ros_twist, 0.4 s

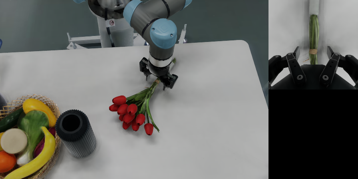R 346 -336 25, -1 1 -100, 99 -16 -1, 71. Camera 486 -846 971, -19 42 -89, 91 42 0

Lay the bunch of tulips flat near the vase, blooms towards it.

twist: {linear: {x: 0.000, y: -0.001, z: 0.173}, angular: {x: -0.01, y: 0.00, z: 0.00}}
gripper: {position: 0.088}
